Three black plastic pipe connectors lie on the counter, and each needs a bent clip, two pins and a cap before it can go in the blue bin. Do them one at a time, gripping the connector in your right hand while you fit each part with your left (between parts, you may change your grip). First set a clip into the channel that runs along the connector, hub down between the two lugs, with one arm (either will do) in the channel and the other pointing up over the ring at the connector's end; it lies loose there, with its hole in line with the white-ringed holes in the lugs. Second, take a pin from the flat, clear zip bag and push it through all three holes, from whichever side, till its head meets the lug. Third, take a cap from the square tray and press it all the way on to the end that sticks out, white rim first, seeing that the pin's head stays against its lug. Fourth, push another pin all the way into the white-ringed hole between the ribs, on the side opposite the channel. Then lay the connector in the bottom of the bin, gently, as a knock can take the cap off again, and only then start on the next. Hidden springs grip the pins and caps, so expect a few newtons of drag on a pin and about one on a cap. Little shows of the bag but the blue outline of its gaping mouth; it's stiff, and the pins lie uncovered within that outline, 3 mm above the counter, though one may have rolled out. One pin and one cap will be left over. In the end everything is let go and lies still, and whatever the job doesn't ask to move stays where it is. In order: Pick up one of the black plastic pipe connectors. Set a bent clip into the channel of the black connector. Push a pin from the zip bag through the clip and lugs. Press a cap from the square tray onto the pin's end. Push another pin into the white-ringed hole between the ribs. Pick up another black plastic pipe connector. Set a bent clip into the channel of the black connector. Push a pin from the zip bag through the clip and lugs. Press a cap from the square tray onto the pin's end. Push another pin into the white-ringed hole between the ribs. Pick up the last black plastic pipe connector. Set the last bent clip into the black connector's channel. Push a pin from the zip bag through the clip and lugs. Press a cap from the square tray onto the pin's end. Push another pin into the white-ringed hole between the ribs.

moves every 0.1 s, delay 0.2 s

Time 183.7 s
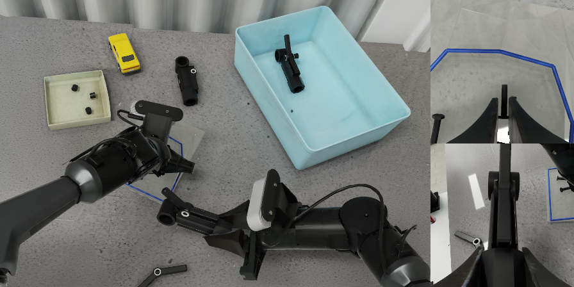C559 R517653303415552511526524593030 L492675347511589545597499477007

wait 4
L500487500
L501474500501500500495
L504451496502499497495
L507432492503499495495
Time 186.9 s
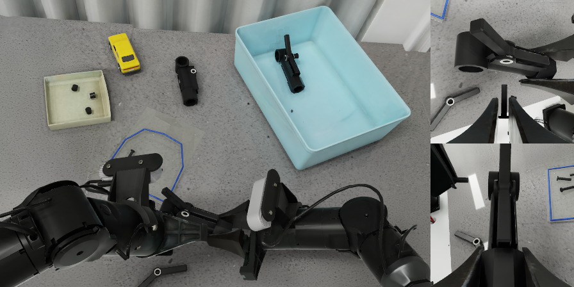C559 R517653303415552511526524593030 L502641297546586522589455491007

L507504504
L507504504
L507505504
L507505504
L505504504
L504502503
L504502503
L504502503
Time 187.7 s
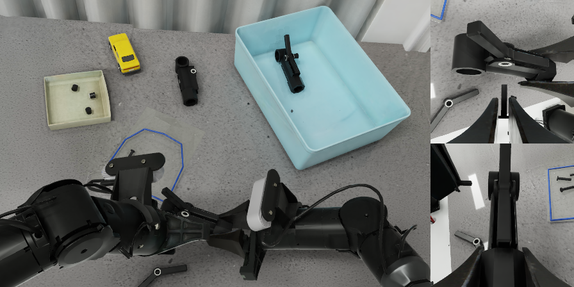C559 R517653303415552511526524593030 L502641298546586522589455491007

L504503503
L504502503
L504503503
L504503503
L504503502
L504503503
L504503503
L504503502
L504503502
L504502503
L504502503
L504503504
L504505506
L505505508498501500495
L505506510
L505505509
L504504507
L505503504
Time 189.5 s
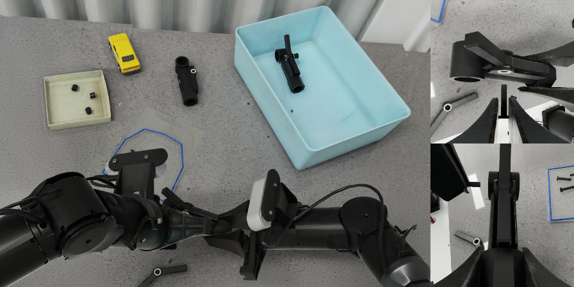C559 R517653303415552511526524593030 L503642300546586521589455491007

L504502503
L504502502
L504502503
L504502502
L504502502
L504502502
L504502502
L504502502
L503501502
L502500501
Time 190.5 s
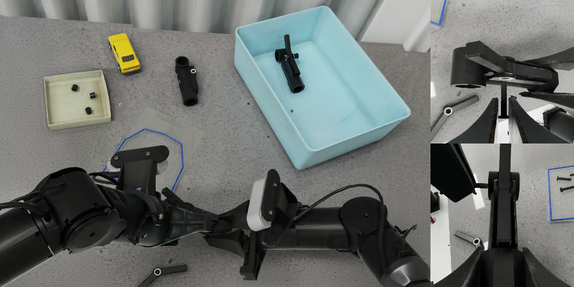C559 R517653303415552511526524593030 L503643301546586521589455491007

L501500501
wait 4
L500500501
L500500502
L501501502
L501501502
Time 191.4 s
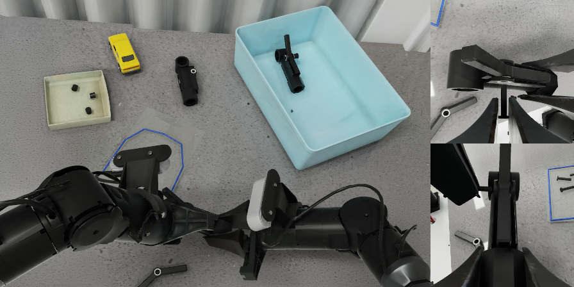C559 R517653303415552511526524593030 L504643301546586520589455491007

L501500502
L500500502
hold
L500500501
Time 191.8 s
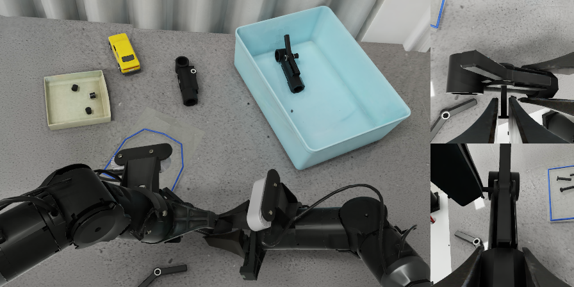C559 R517653303415552511526524593030 L504643302546586520589455491007

L501500501
hold
hold
hold
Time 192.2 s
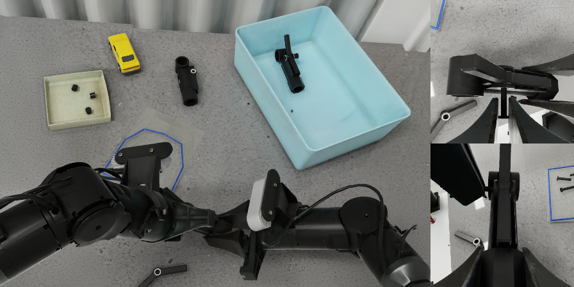C559 R517653303415552511526524593030 L504644302546586520589455491007

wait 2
L500500502
L501500504
L502501506
L502501507
L503501508
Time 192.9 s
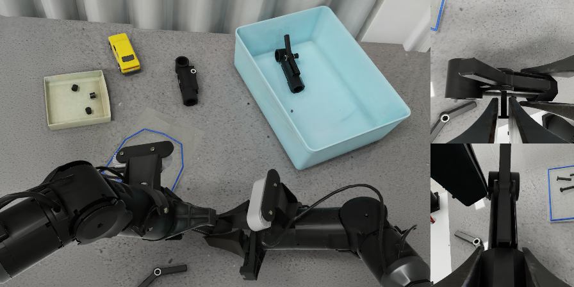C559 R517653303415552511526524593030 L505644303546586520589455491007

L503502509
L503502510
R499499498 L502502511
R499498497 L502502512
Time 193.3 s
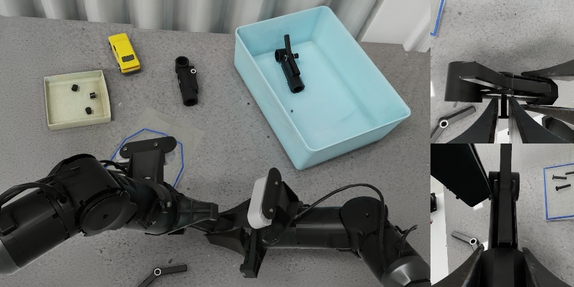C559 R517654304416552512529524593030 L505644305546587519589455491007

R498498496501497501490 L502501513
R497498494501496501490 L502501514
R497497493501496501490 L501501514
R496497492501495501490 L501501513
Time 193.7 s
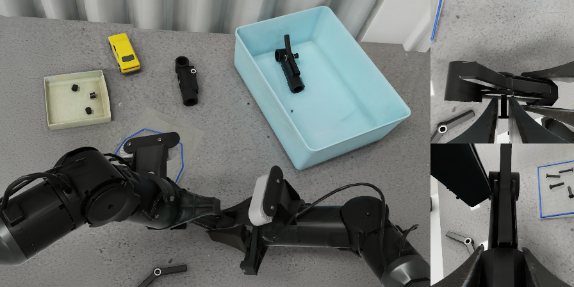C559 R518654306416553515531524592030 L506645307546587518589455490007

R496496490501494501490 L501501513
R495496490501494501490 L500501511
R495496489501494501490 L500500510
R495496489501494501490 L498499503
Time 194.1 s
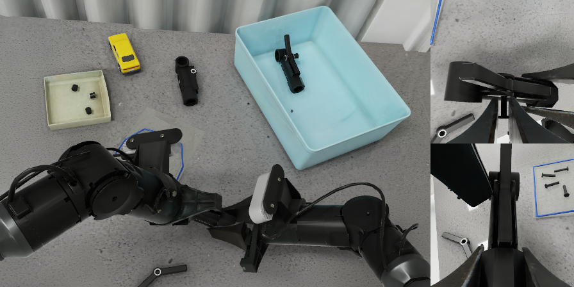C559 R518655307417553516533524591030 L507645308546587517589455490007

R495496489501493501490 L497497496502498499495
R495496488501493501490 L496497491
R495496489501494501490 L494496488
R496496491501495501490 L495497490
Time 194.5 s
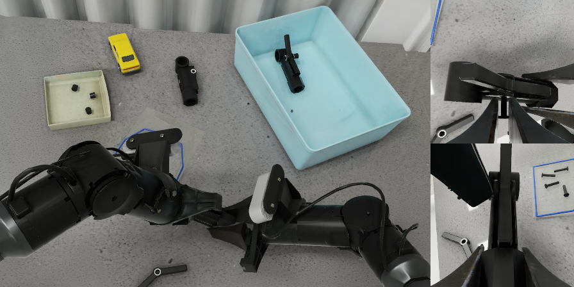C559 R518655306416553515532524592030 L506645308547587517588454491007

R497497494501496501490 L496497492
R498497496502497500490 L497498495
R499498497502498500490 L498498496
R499498497 L498498497
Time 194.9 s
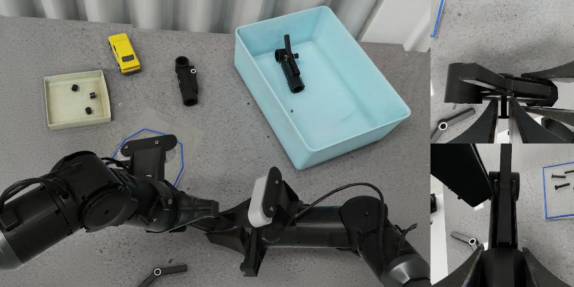C559 R517654304415552512529525592030 L505645305547587519589454491007

R499498498 L499498497
R499498498 L499498497
R499498498 L499498498
R499498498 L499498498
R499498498 L498498497
R500498498 L499498498
R500498498 L499498498
R500498498 L499498498
R500498498 L499498498
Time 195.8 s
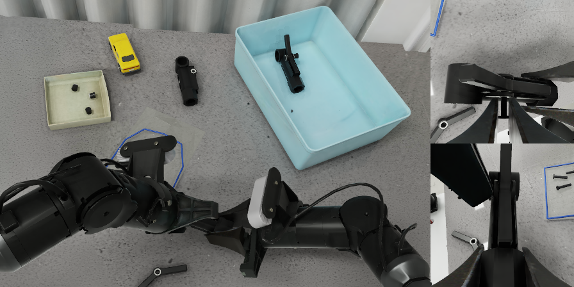C559 R517654304415552512528525593030 L505644305546587519589454491007

R500498498 L499498498
R500499498 L499499498
hold
hold
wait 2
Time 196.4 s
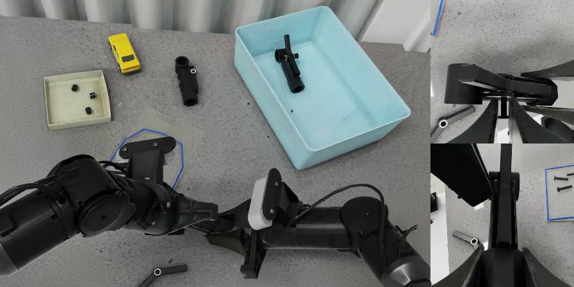C559 R517654304415552512527524593030 L505644305547586520588454491007

L498500496501500500514
L498500492501501500512
L497500488501501500508
R501501503 L497499485
R502501504 L497499487
R502501504 L497499489501500501500
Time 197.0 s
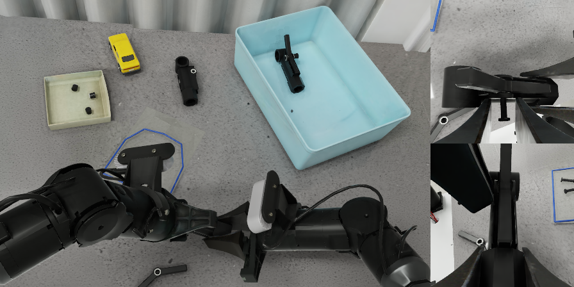C559 R516653302414551509525524594030 L505644302547586520588454489018

R502501504 L498500494
R502502504 L498500497
R502501504
R501501504
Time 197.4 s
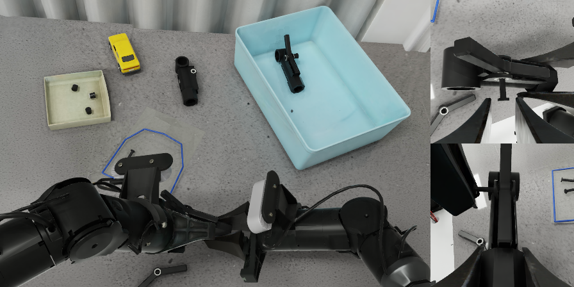C559 R516653302414551509524524594030 L504644299547586521588455489018

R501501504
R502501504
R502501504
R501501504
R501501504
R502501504
R502501504
R502501505
R502501504
R502501504
R502501505
R501501504
R501501504
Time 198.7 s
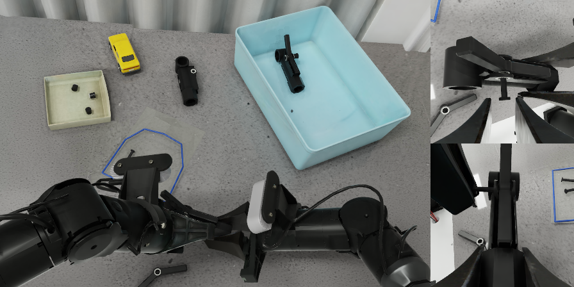C559 R516653302414551509524524594030 L504644299546586521589455489018

R502501505
R502501505
R502501504
R501501504
R502501505
R502501505
R502501504
R502501504
R501501504
R502501504
R502501505
R502501504
R502501505
R502501505 L500500499
R502501504 L500500498
R502501504 L499500497500499500500
R501501504 L499500497
R502501505
R502501505
R502501504
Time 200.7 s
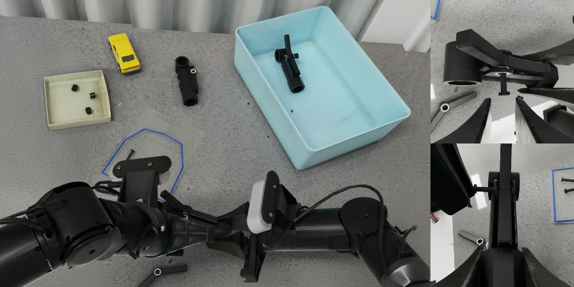C559 R516653302414551509524524594030 L504644298546586522589455489018

R502501504
R501501504
R501501505
R502501504
R502501505
R502501504
R502501504
R501501504
R502501505
R502501505
R502501504
R502501504
R502501505
R502501505
R501501504
R502501504
R502501505
R502501504
R501501504
R502501505
R502501505
R502501504
R502501504 L500500500500499500483
R501501505 L500500500500499500483
R502501504 L500500501500499500495
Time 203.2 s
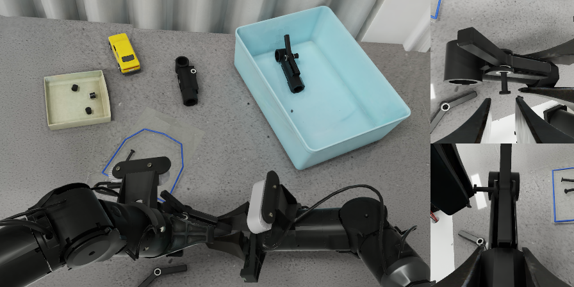C559 R516653302414551509524524594030 L504644298546586522589455490012

R502501504
R502501505
R502501505
R502501504 L500500502
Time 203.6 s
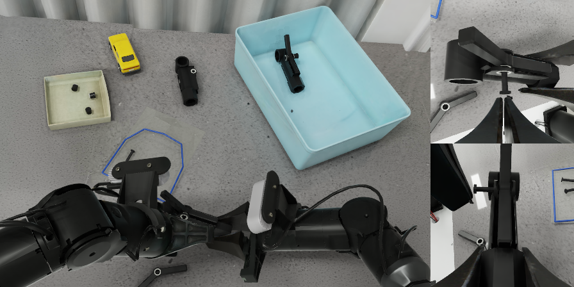C559 R516653302414551509524524594030 L504644298546586522589455491000

R501501504 L501500503
R501501505 L501501503
R502501504 L501501504
R502501504 L501501504
R501501505 L501501504
R502501505 L501501503
R502501504 L501501503
R502501504 L501501503
R502501504 L501500503
R501501504 L502500502
R502501505 L502501502
R502501504 L502501502
R501501504 L502501502
R501501504 L502500502
R502501504 L502500502
R502501504 L502500502
R501501504 L502500502
R501501504 L502500501
R502501504
R502501504
R501501504
R501501504
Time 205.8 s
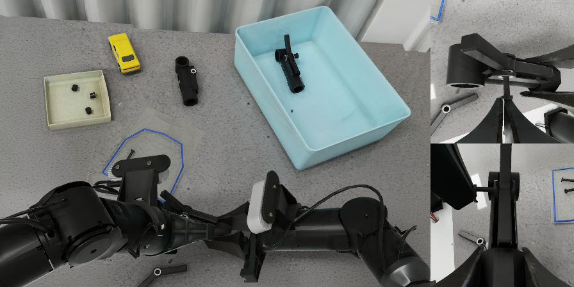C559 R516653302414551509524524594030 L504644299546586522589455491000

R502501504
R502501504
R501501504
R501501504
R501501504
R502501504
R502501504 L500500502
R501501504 L501500503
R501501504 L502501506
R501501504 L502502508
R501501503 L501502509
R501501502 L502502509
L502502510
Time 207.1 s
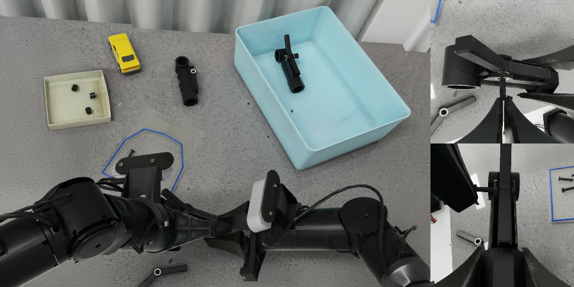C559 R517653303415551511526524594030 L505644300546586522589455490000

L502502511501500500500
R499499498 L502501512
R498499497 L501501512
R498499496 L501501513
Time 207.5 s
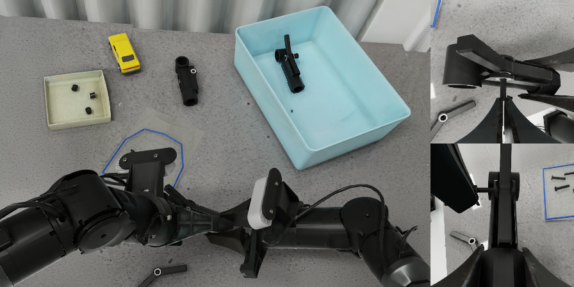C559 R517654304416552513529523593030 L505645302546586521589455490000

R497499496500497501490 L501501514
R497499495500497501490 L501501515
R497499494499496501490 L500501515
R496498493499496501490 L500501515
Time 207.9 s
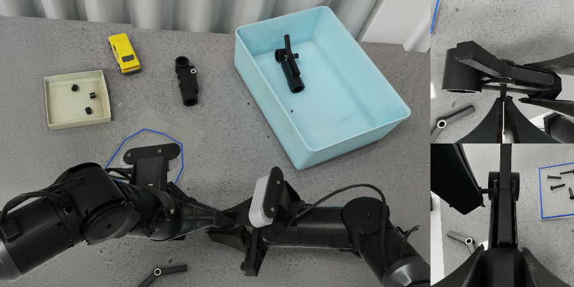C559 R518654305416552515530523592030 L506646304546587520589455490000

R496498492499495501490 L500501516503498500500
R495498492500495501490 L500501517503498500500
R494497490500494502490 L499501518503498500500
R494497489500493502490 L499501517502498499500
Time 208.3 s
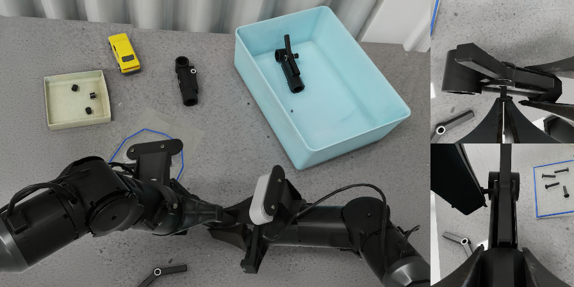C559 R519654306417553516533523592030 L507646306546587519589455489000

R493497487499492502490 L499500516502498499500
R492496486499492502490 L498500515503498499500
R492496486500491502490 L497499514503497500500
R492495485500491502490 L497499513503497500500
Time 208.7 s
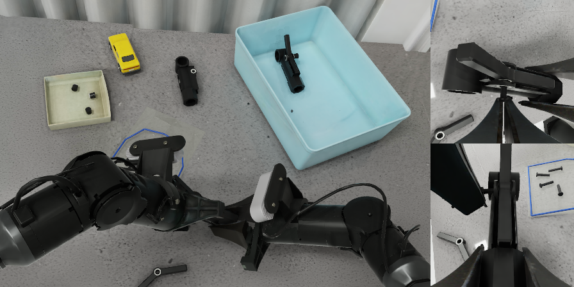C559 R519655307418554518535523591030 L508647307546587519589455489000

R492495485500491502490 L497499513503497499500
R491495485500491502490 L497499512503497499500
R491496485500491502490 L498499512503497499500
R492495485500491502490 L497499513503497499500
R492495485500491502490 L497499512503497499500
R491495485500491502490 L499498513503497499500
R491495485500491502490 L500498514503497499500
R492496485500491502490 L501498516503497499500
R491495484500490502490 L502498518503497499500
R491495484500490503490 L502498518503497499500
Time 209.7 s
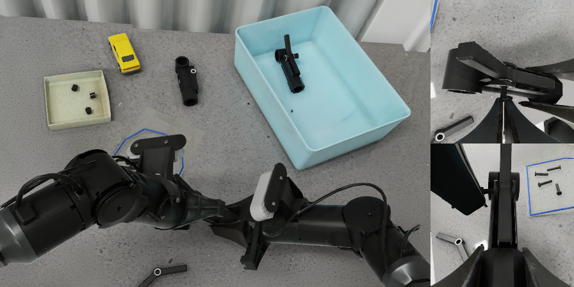C559 R519655308418554519536523590030 L508647307546587519589455489000

R490495483500489503490 L502499519504497499500
R489495481500489503490 L501498518504497499500
R489494481501488503490 L501498518504498498500
R488493480501488503490 L500497517504498498500
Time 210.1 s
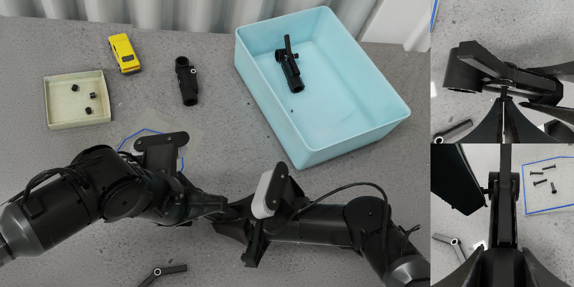C559 R520655309418554520538523590030 L509647309545587518589456490000

R488493479501487503490 L500497516504498498500
R488493478500487503490 L500497515504497498500
R487493478500487503490 L499497515504497498500
R487493478500487503490 L499497515504497498500
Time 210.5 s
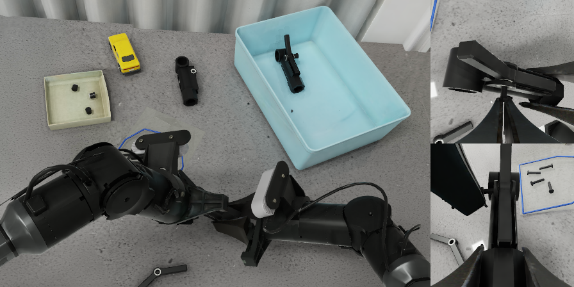C559 R520655309419554521539523589030 L509648309545587518589456489000

R487493478500487503490 L499497515504497498500
R487493478500487503490 L499497515504497498500
R488493478501487503490 L499497515504497498500
R488493478501487503490 L500495516504497498500
R487493478501487503490 L500494517504497498500
R488493478500487503490 L500493518504497498500
R488493478500487503490 L501492519505497498500
R487493478500487503490 L502492520505497497500
R487494477500487503490 L502493521505497497500
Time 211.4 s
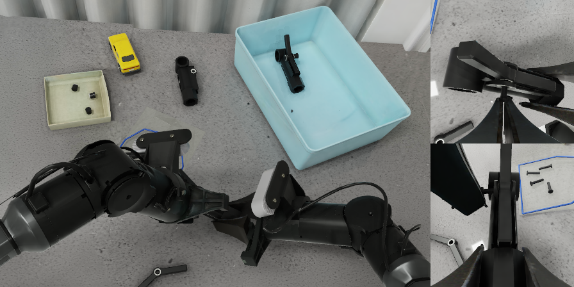C559 R520655310419554521539523589030 L509648310544588517590457489000

R487494477501486503490 L502494521505497497500
R487494476501486503490 L502494520505496497500
R486494475500485503490 L502494519505496497500
R486494474500485503490 L501494519505496496500
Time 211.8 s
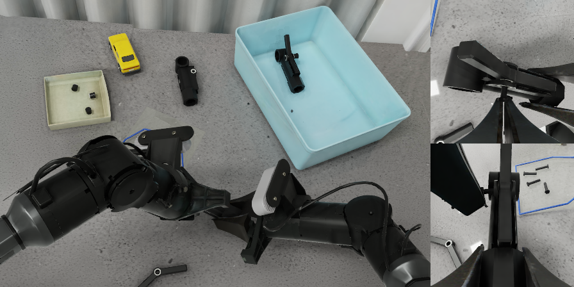C559 R521655310419554523540523589030 L509648311544588516590457489000

R486494474500485504490 L501493518506496496500
R486493474500485504490 L501493518506496496500
R486493474500485503490 L501494519506496496500
R486494474500485503490 L501494518505496496500
R486494474500485504490 L501493518505496496500
R486494474500485504490 L501494518506496496500
R486493474500485503490 L502493519506496496500
R486494474500485503490 L503493519506496496500
R486494474500485504490 L504493520506496496500
R486494474500485504490 L505494522506496496500
R485494474500485503490 L505494522506496496500
R485493473500484503490 L504494521506496496500
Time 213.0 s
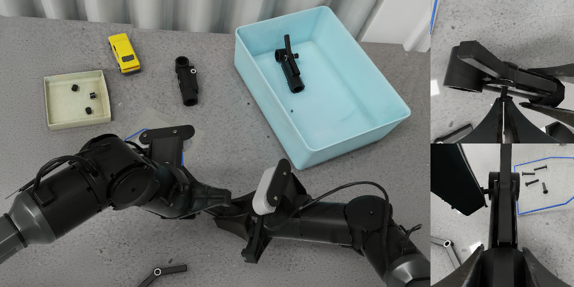C559 R521655311419554523541523588030 L510648311544588516590457489000

R484493472500484504490 L504493520506496496500
R484493471500484504490 L503493519506497496500
R484493471500483504490 L503493519506497496500
R483493471500483504490 L503493519506496496500
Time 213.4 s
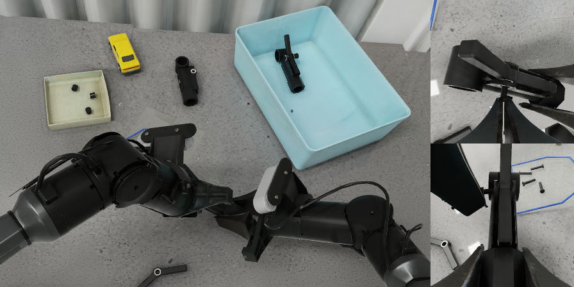C559 R522656311420555524542522588030 L510648312544588516590458489000

R483493471500483504490 L503493519506496496500
R483493471500483504490 L503493519506496496500
R483493471500483504490 L503493519506497496500
R483493471500483504490 L503493519506497496500
R483493471500483504490 L494490496506497496500
R483492471500483504490 L485487473505496496500
R484492471500484504490 L480486459505497496500
R488494478500488503490 L479486454504497497500
R495497489501494501490 L485490469502498498500
R499499497 L490494483
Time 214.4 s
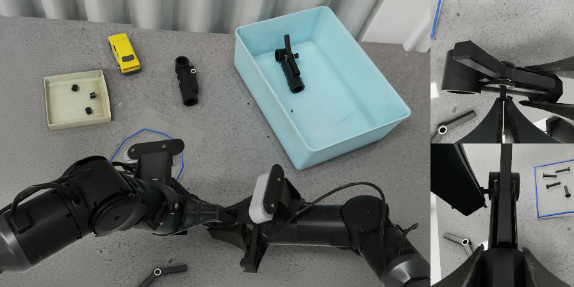C559 R518654305416552513530525592030 L506646304545587520589456489000

L495498496
L497501501
L498501503
L499501505
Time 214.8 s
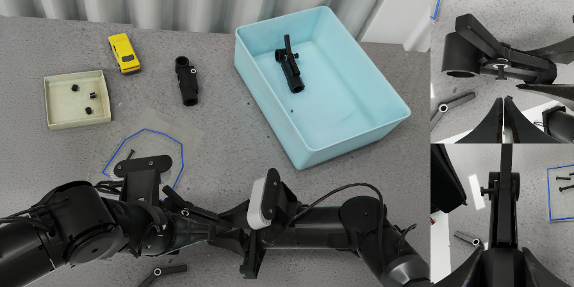C559 R517654303415551511527525593030 L504644298546586522589455490000

L500502506
L501502506
L500501504
L500500502
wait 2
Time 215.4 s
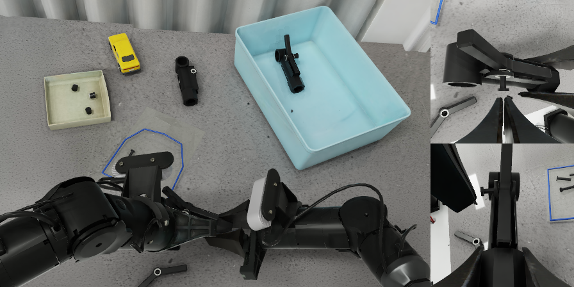C559 R517653303415552511526524593030 L505644300546586522589455490000

L499500502
L499500503501501500500
L500501504
L500501504500502499500
L500501503
L500501502
